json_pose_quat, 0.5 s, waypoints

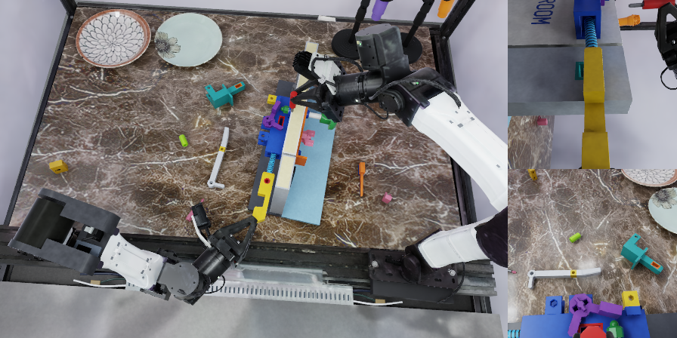R 283 -101 269, 18 81 -56, 98 -20 2, 12. L 48 -23 150, 77 -64 1, 0 1 100, 16. Camera -156 -26 926, 39 1 -92, 6 -100 2
{"right": {"position": [0.283, -0.101, 0.269], "rotation": [0.290, -0.681, -0.562, -0.369], "gripper": 0.012}, "left": {"position": [0.048, -0.023, 0.150], "rotation": [0.642, 0.637, 0.300, 0.302], "gripper": 0.016}}

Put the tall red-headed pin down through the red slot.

{"right": {"position": [0.284, -0.085, 0.246], "rotation": [0.321, -0.655, -0.564, -0.388], "gripper": 0.000}, "left": {"gripper": 0.000}}
